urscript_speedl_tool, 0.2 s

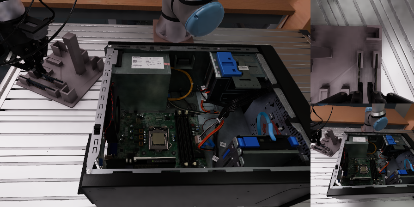R -320 429 447, 0 100 0, -41 0 -91, 12. Camera 493, 4 79 62, 100 -5 0

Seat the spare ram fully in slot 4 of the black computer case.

speedl(in_tool([-0.001, -0.010, -0.003, 0.00, 0.00, 0.00]), a=5)
rq_move(218)
